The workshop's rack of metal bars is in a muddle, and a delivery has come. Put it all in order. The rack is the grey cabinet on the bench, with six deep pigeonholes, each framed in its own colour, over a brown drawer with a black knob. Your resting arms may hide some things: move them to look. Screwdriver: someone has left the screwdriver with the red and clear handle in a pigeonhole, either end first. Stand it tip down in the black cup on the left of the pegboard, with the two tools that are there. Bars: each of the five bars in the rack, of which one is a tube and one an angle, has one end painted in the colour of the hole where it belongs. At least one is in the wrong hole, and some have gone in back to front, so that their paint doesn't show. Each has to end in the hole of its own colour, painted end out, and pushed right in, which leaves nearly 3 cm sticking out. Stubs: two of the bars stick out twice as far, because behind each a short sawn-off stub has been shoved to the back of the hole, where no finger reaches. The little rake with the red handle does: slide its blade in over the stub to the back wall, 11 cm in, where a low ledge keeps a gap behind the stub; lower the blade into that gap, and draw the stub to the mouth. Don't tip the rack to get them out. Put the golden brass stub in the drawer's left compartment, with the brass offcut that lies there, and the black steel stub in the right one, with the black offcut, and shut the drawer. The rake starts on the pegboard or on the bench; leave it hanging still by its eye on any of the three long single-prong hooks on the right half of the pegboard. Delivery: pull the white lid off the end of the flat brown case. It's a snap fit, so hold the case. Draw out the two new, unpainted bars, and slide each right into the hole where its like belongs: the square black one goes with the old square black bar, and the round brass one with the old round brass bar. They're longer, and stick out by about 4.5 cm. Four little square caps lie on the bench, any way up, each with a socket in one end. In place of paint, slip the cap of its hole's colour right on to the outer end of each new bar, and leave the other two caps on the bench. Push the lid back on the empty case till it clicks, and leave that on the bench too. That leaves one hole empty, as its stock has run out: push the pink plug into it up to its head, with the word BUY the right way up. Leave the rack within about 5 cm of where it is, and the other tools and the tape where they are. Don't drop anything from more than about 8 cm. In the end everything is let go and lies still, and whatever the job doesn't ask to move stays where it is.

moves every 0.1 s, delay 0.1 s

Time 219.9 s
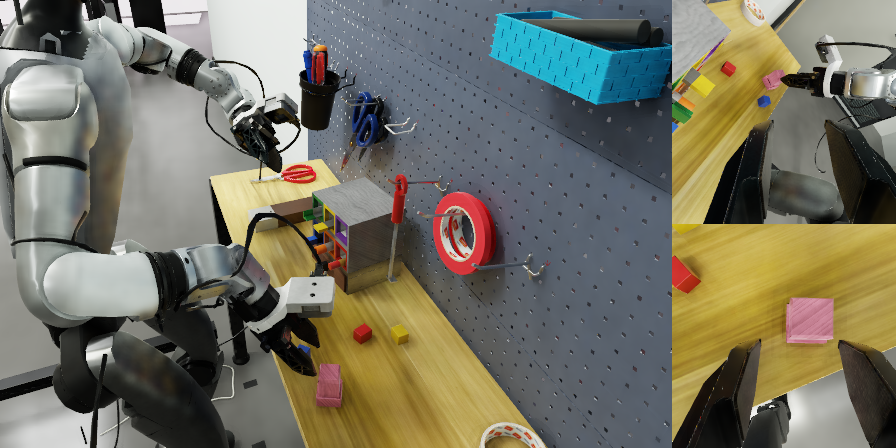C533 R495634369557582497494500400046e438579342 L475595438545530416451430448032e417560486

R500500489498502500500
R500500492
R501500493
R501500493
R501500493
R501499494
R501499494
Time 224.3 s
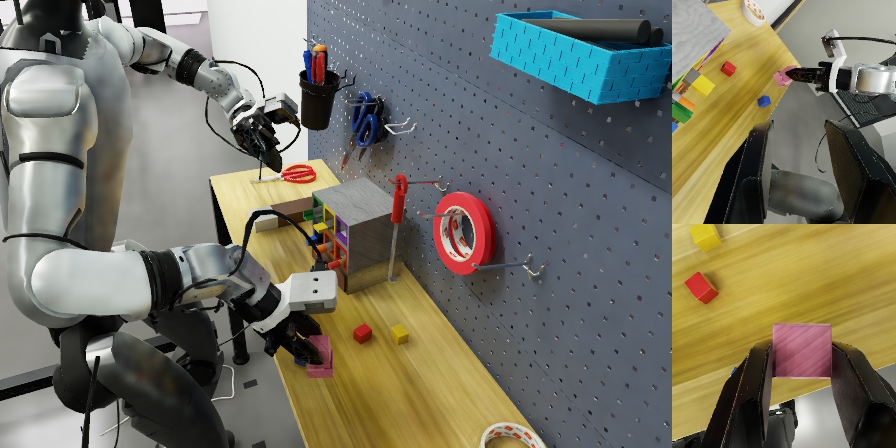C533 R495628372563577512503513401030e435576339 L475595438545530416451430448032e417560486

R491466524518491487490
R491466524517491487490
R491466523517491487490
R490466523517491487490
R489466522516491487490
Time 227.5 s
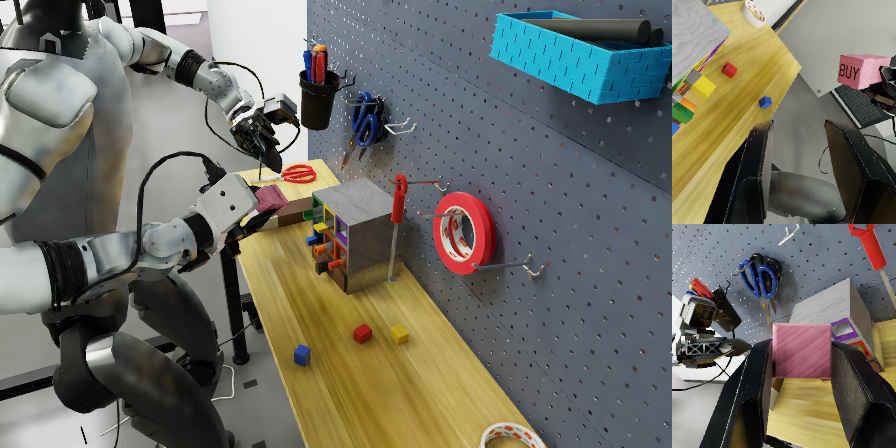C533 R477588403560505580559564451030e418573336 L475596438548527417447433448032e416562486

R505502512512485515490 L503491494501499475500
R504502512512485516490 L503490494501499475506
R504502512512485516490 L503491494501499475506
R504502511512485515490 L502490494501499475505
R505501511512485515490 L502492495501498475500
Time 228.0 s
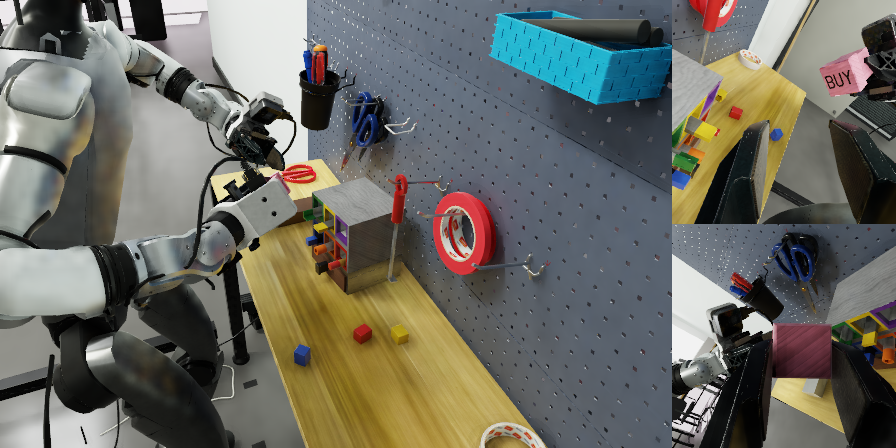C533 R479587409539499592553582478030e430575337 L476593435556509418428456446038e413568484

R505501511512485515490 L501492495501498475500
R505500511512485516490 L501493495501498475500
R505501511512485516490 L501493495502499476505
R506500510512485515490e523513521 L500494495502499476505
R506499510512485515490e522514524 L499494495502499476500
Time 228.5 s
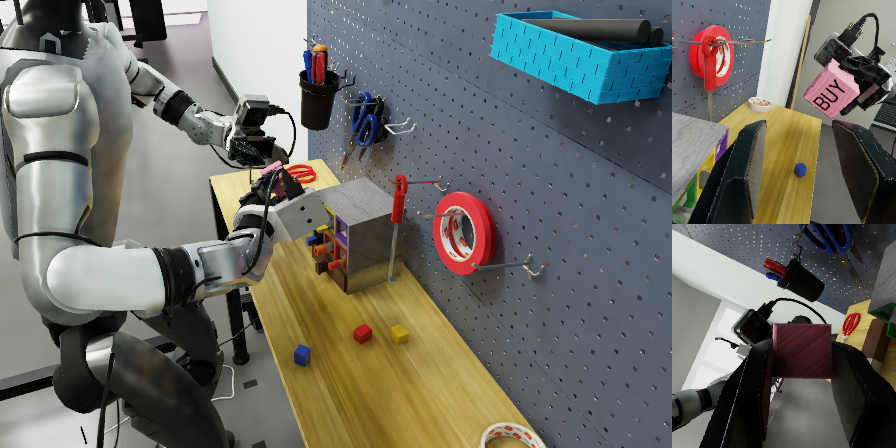C533 R481587415518487598537593505030e442578343 L477590433559489420419485443043e412576479

R507499509511485514490 L499495495502498476500
R508498507509487512490 L499496496502498478500
R507499506508489512490 L498496496502499481500
R505499505508490510490 L498496496501500484500
R506498505507491509490 L498496496501500486506
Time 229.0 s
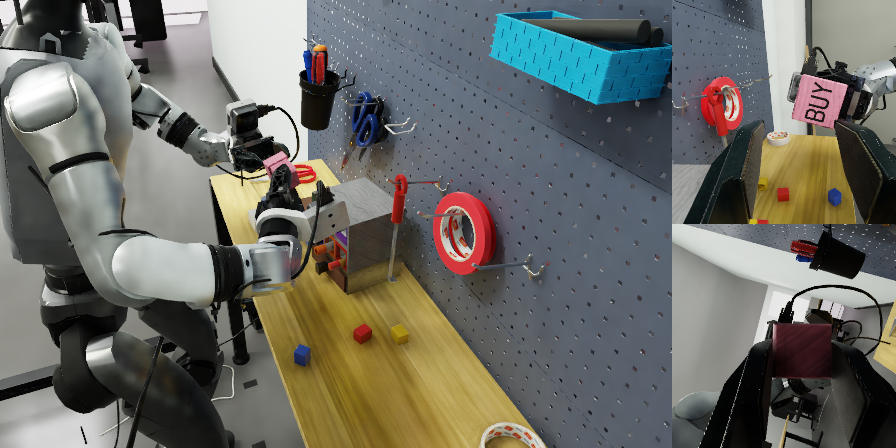C533 R482587419502474597517595525030e452581353 L477588431555472421420511441043e414583473

R506498506507491508490e517500522 L499497496501500486506
R506498506507491508490e517498524 L499497495501500486500
R506498503505494507490 L499498496501500489500
R507497499502498504490 L498499497501500494500
R504497499 L498499498
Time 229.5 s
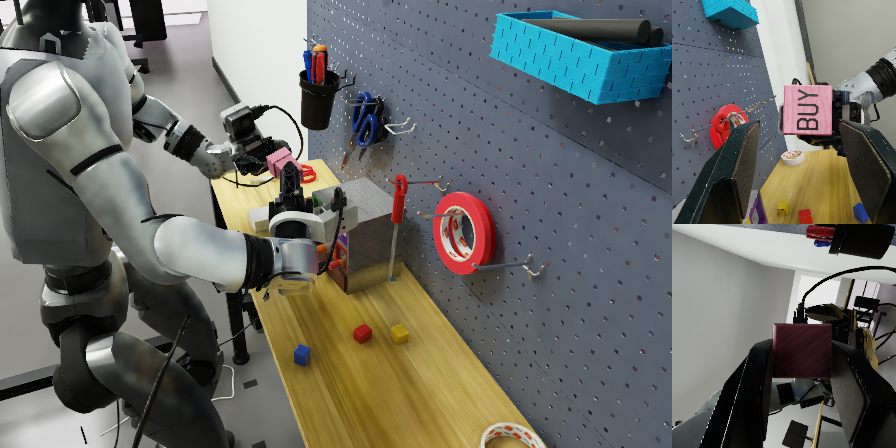C533 R483588421494467594503594534030e458581360 L477587430551464422424525440049e417586469

R503494500 L498499497
R504494501 L498499497
R504494501 L498499497
R504494501 L498500496
R504494501 L499500497
R504494501 L499500497
R504494501 L499500497
R504494501 L498499496
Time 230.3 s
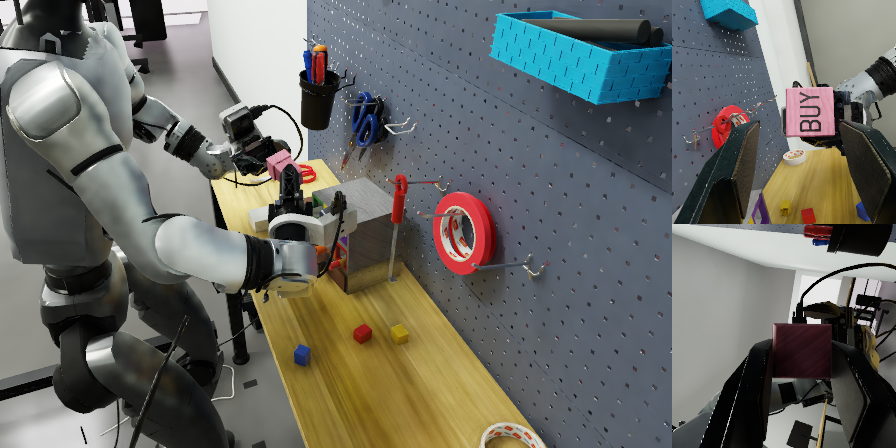C533 R483588421494467594503594534030e458581361 L477588430551464421424525440049e417586469

R504494500 L498499496
R504494501 L499499497
R503495500 L498499497
R503495500 L498499497
R503495500 L498499497
R503495500 L499499497
R503495500 L499500497
R503495500 L499500497
R503495500 L499500497
R503495500 L498499497
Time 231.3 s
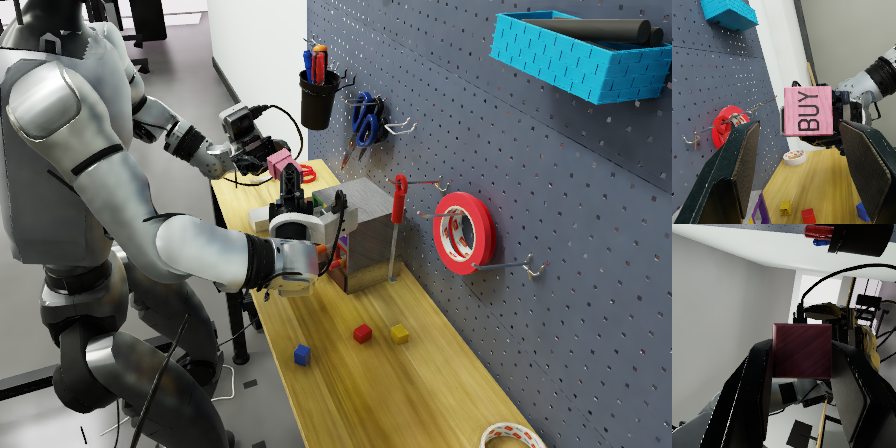C533 R483587422494467594503594534030e458580361 L477587430551464422424525440049e417586469

R503495500 L498499497
R503496500 L498499497
R503496500 L499500497
R503496500 L499500497
R503496500 L499500497
R503496500 L498500497
R502497500 L498500497
R502498499 L499499498
R501498499 L499499498
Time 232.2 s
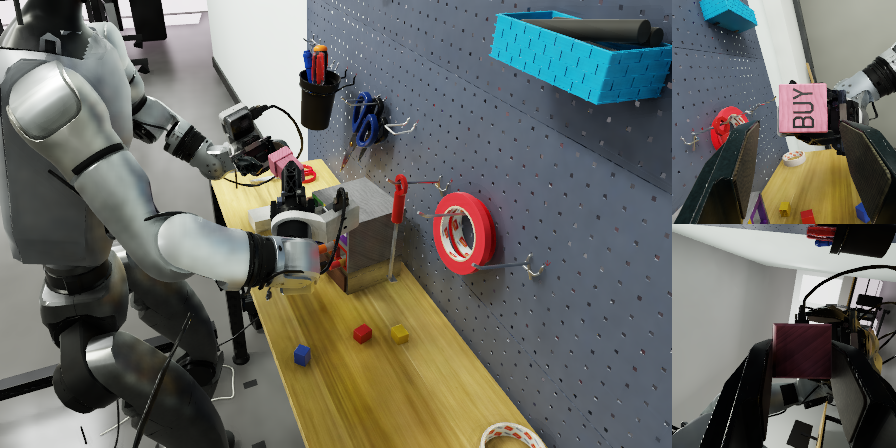C533 R484587422494466594503594534030e459580361 L476587430550464421424525440049e417586469

L499499498
hold
hold
hold
hold
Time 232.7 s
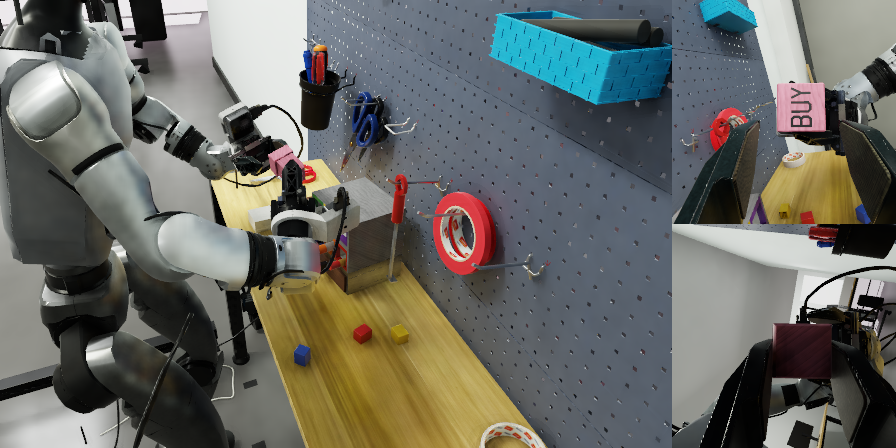C533 R484586422494465594503594535030e459580361 L476587429550463421424525440049e417587469

hold
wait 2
L503500494
L505499490500502500500
L505499489
L505498491
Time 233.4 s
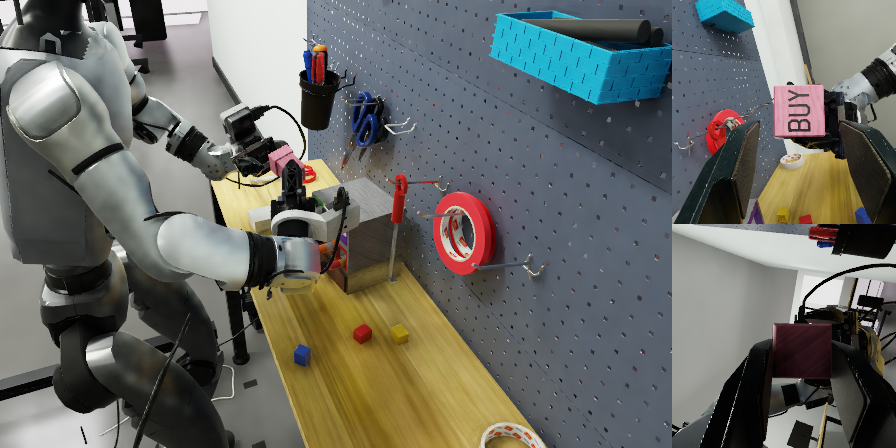C533 R484586422494466594503594535030e459580361 L477586427548463420423526442049e419587468

L504499492
L504497492
L504497492
L504496492
L503497494
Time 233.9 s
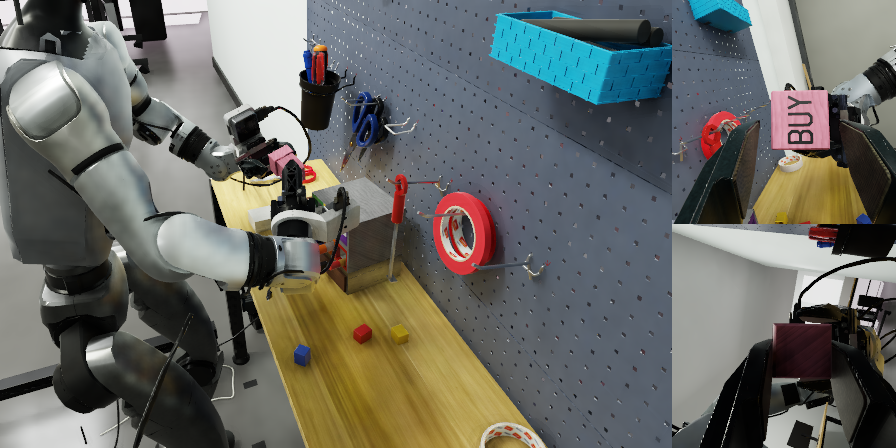C533 R484586422494466594503594535030e459580361 L479586424549464420423526442049e420587468

L502498495
L502498496
L501498497499500500472
L501498498499500500472
L500499498499500500484
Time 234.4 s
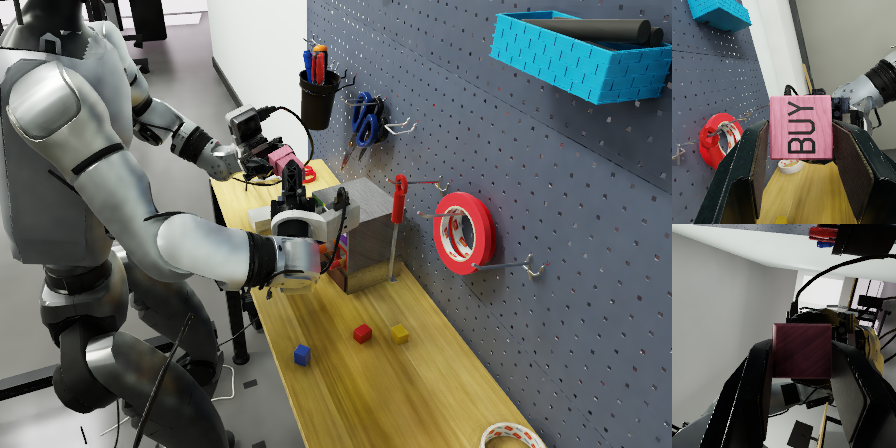C533 R484586421494466594503594535030e459580361 L480585423549464420423525442034e421586468

L500499499499500500488
L500499499499500500488
L500499499499500500488
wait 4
Le509492508
Le519483514
Le520482514
R499502502 L498501500
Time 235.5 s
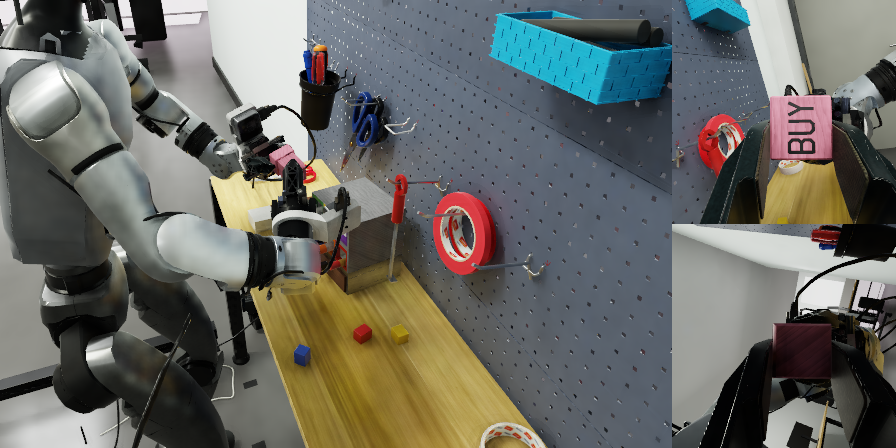C533 R485586421495465593504593535030e459580361 L480585422548465420423526442034e424584470

R499502502 L498502500
hold
hold
hold
hold
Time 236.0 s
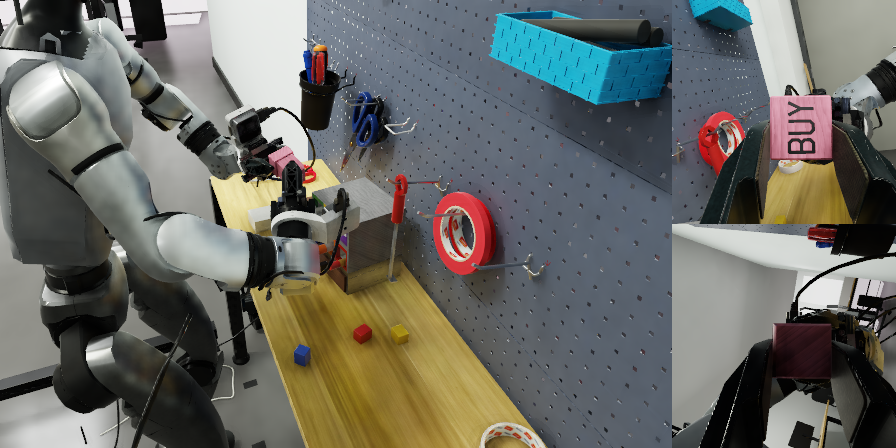C533 R484586421495466594502594534030e459580361 L480586423549464421423525441034e426582471

hold
hold
hold
hold
R500500500500500499518
R500500500500500499518
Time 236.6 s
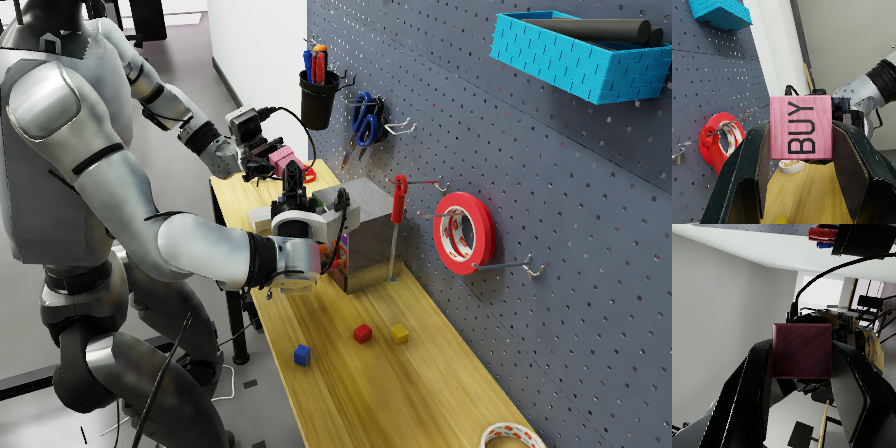C533 R484586422495465594504594535034e459580361 L480585422548464420423525442034e426582471

R499501499500499500513
R500501498 L502500503
R500501497 L501500503
R501501497 L501500502
R501501497 L501501502
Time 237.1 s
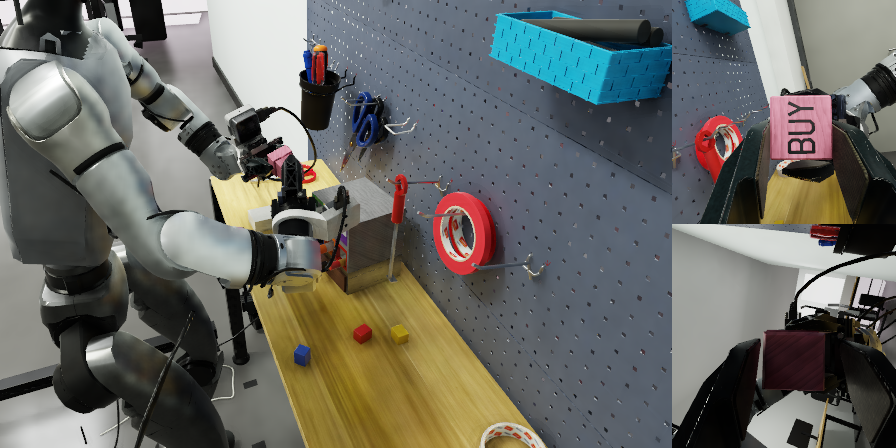C533 R484586422493465593504593536047e459580361 L480585422548463420423525442034e426582471

R502506483 L501501502
R503511469 L501501502
R503512470 L501501501
R495499473 L503500501507495498490
R487485473 L505499499513490496490
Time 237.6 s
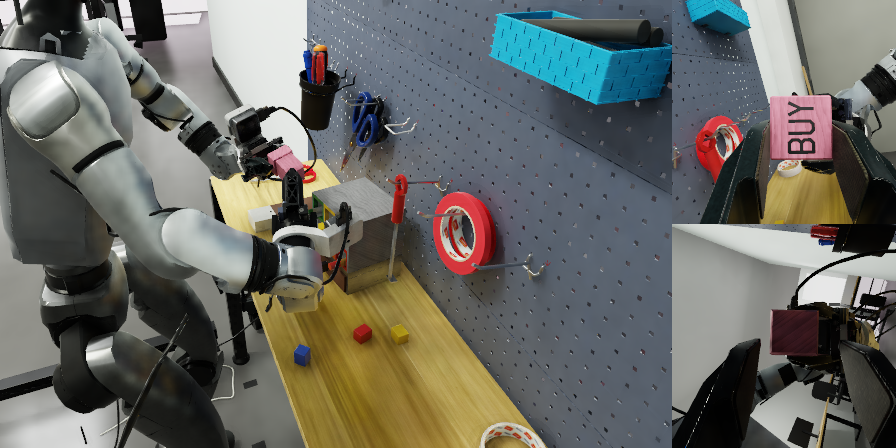C533 R484589414493466594504594535047e458578358 L480585422550464421424526441034e426581472

R489482480 L502500498512492496490
R488475484 L502499496512491495490
R487474479 L504499498514489495490
R489479481 L503499499512491496490
R495486491 L504498498512491496490
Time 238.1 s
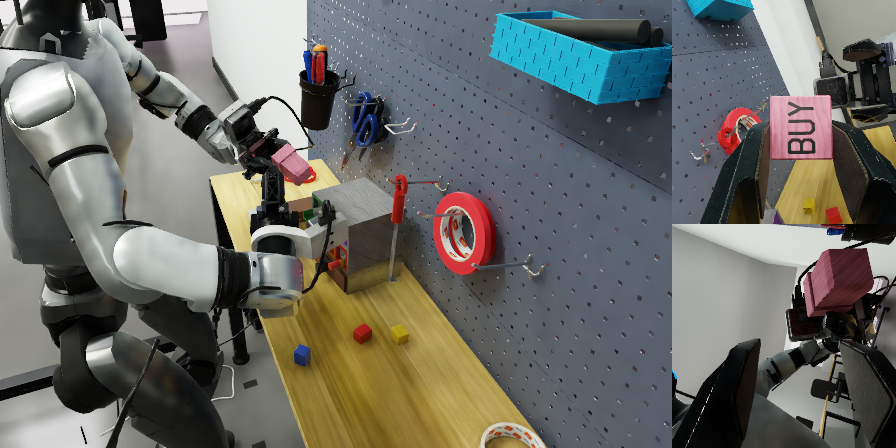C533 R478581405493466594504594534047e453576348 L481585421558477422434544439034e423577477

R500494497 L506498499514488495490
R501499496 L506498499518486494490
R501499495 L506497498518485493490
R501499495 L506498499518485493490
R501499495e495504500 L506499499518485492490
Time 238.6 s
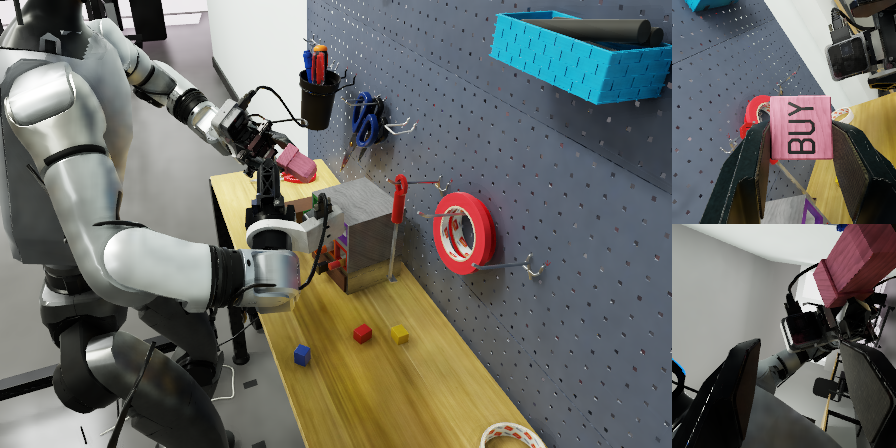C533 R478579406493465593504593536047e452576347 L484584419570489429450562440034e421574480

R501499495e495504500 L506503500519485492490
R500501495 L506507501519484493490
R500502495 L506513501519484493490
R500502496 L505518500518485493490
R500501496 L506524501519485493490
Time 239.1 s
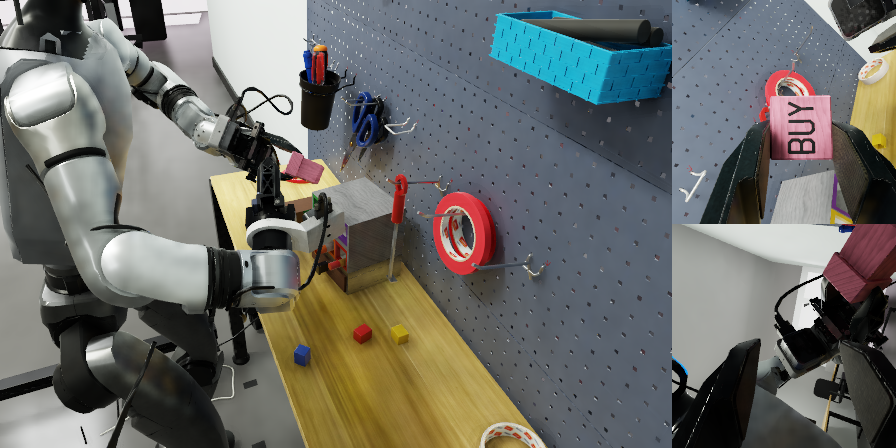C533 R478579405493464593504593536047e451577347 L486588418583499444468581451034e420576478

R500501496 L505529502519485493490
R500501496 L505532502520484492490
R500501496 L505535503521484492490
R500501496 L504535503521485492490
R500501497 L504535503521485493490
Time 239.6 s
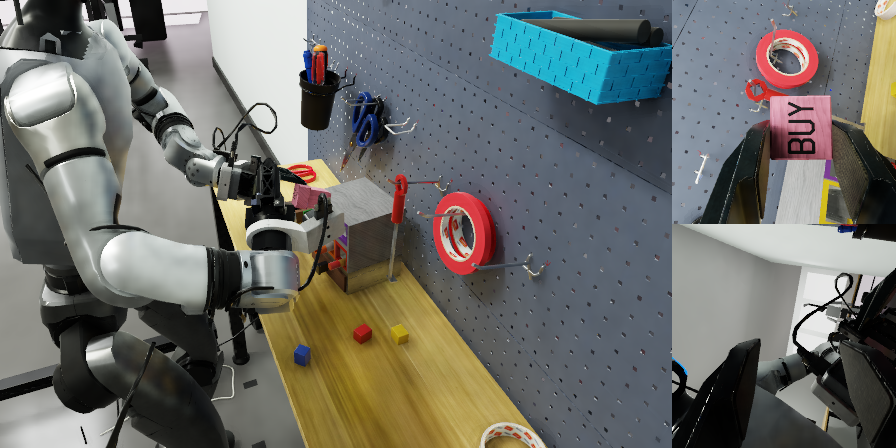C533 R478579405493464593503593536047e451577347 L489602417593503463485594471034e422585469

L503535502520485493490
L503533503519486493490
L501523503514490494490
L500519504513492495490
L499516501511493496490
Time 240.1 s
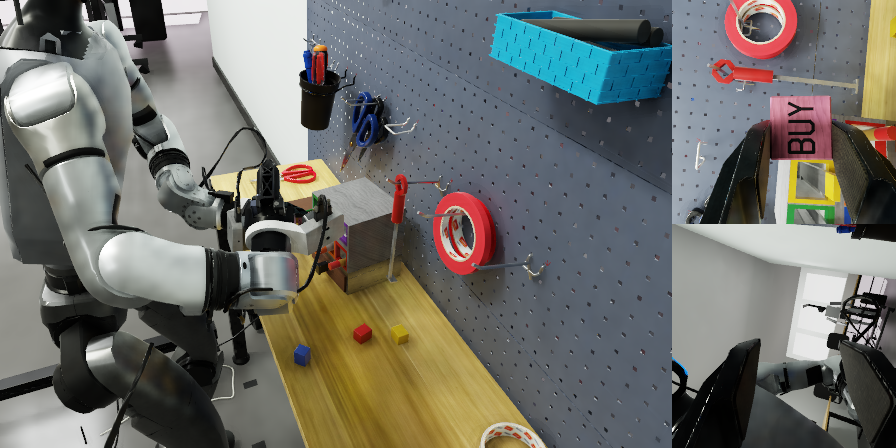C533 R478579405494465593503593535047e451577347 L491614418598502480496600492034e423592457

L499516500510494496490
L499514501509495497490
L498512501507496497490
L500506501505498498490
L503503503503499499490
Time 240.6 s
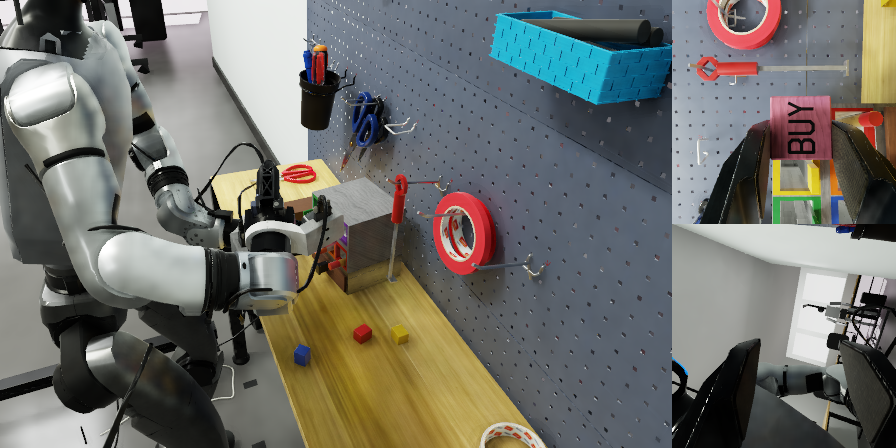C533 R478579404494465593503593535047e451577347 L492620418599501488500600502034e423593451

L505500503
L506500504
L503501502
hold
hold
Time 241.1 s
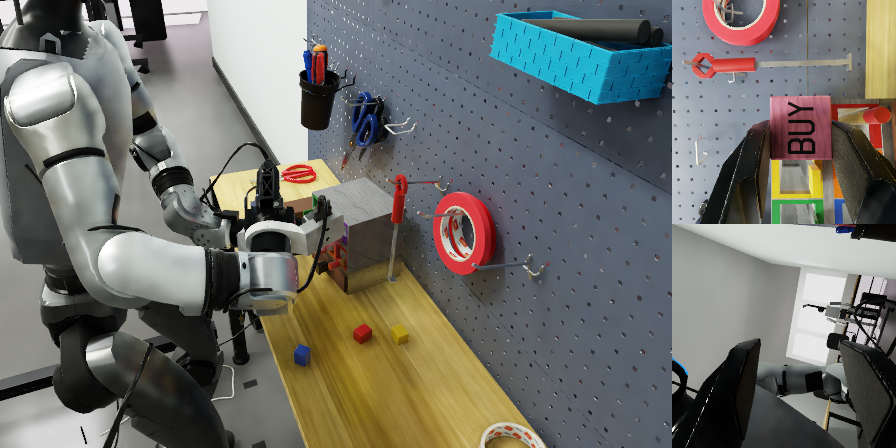C533 R478579404494465593503593535047e451577347 L494620420599500488500600504034e425593451

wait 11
L500499499499501500490
L503499500
L506499502
L508500505
L509501507
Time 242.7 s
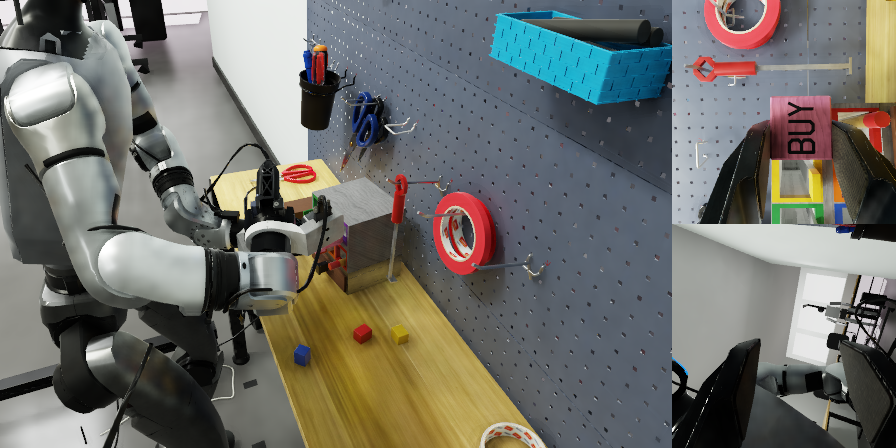C533 R478579404494465593503593535047e451577347 L495619419599499486501600503034e425593451

L507501506
L507500506
L508500507
L507500506
L506499504
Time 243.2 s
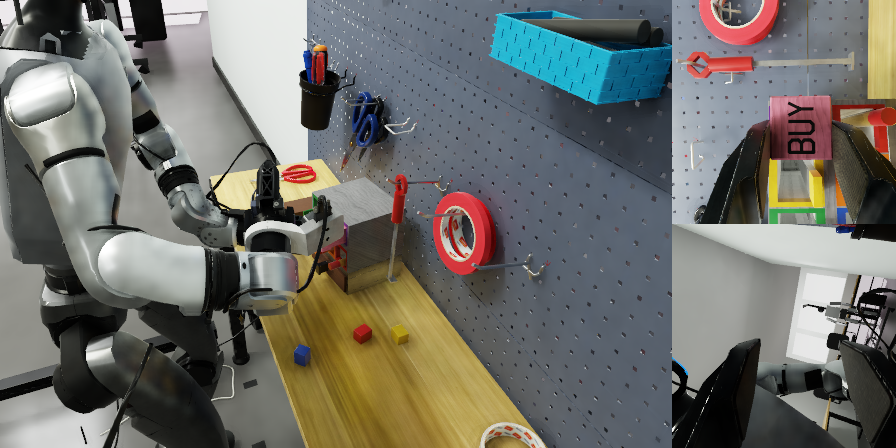C533 R478579404494465593503593535047e451577347 L497620421599500487501600503034e426592452

L504499503
L503499502
L503499502
L503499502
L503499502
L503500502
L502500502
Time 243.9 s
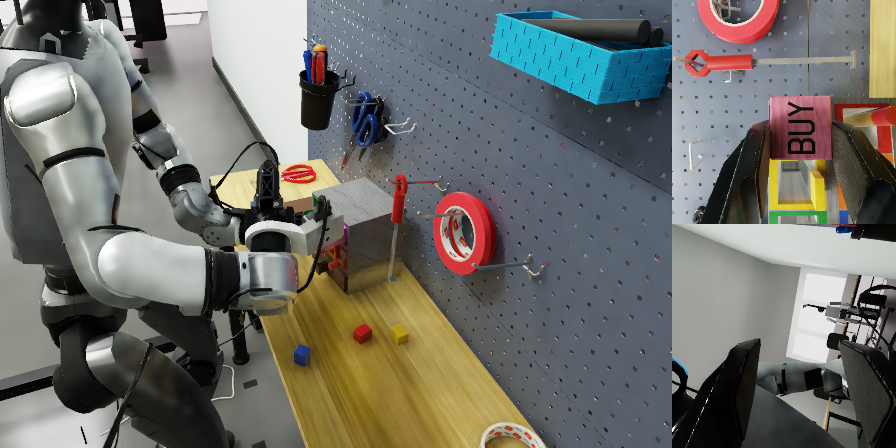C533 R478579404494465593503593535047e451577347 L497620421599500487501600503034e427592452

hold
hold
hold
L503499503
L506499505
L508500506
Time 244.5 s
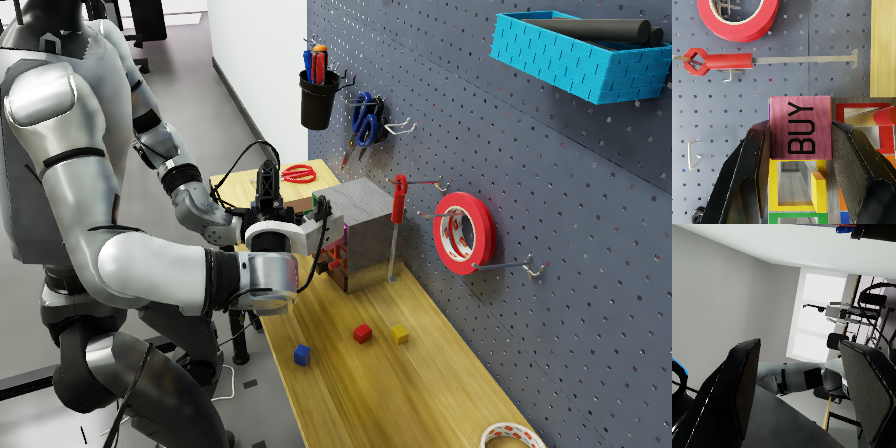C533 R478579404494465593503593535047e451577347 L498619422599500487501600503034e427592452

L509501506
L508501507
L507500506
L505500504
L504500504
